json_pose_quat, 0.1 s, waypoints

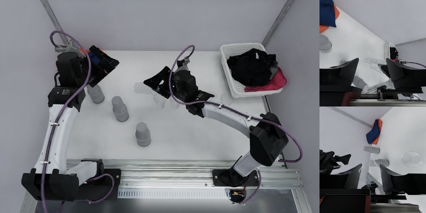R 339 70 259, 68 66 -31, 11 -51 -85, 63. L 353 238 342, 89 -24 -38, 9 -73 68, 89. Camera -150 36 951, 48 0 -88, 1 -100 0
{"right": {"position": [0.339, 0.070, 0.259], "rotation": [0.475, -0.798, 0.138, -0.344], "gripper": 0.063}, "left": {"position": [0.353, 0.238, 0.342], "rotation": [0.287, 0.800, 0.228, 0.476], "gripper": 0.089}}

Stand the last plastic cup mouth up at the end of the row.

{"right": {"position": [0.342, 0.086, 0.201], "rotation": [0.307, -0.877, 0.067, -0.363], "gripper": 0.062}, "left": {"position": [0.337, 0.301, 0.319], "rotation": [0.107, 0.870, 0.161, 0.454]}}
